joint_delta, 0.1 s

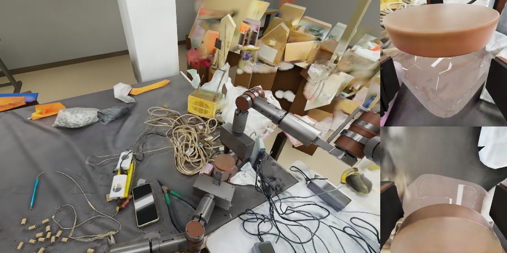R joints -27 76 41 -56 50 99 98, 671 -189 68, 0 -1 -100, -84 -54 0, 67. L joints -101 -113 152 -56 78 49 -90, 602 -131 38, 86 -42 -27, -44 -90 0, 67. Torso joints 503. Base. Camera 152 0 691, 76 -1 -65, -2 -100 -1

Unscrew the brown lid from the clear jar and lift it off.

R503503496505501497475494 L500500500500500500500499
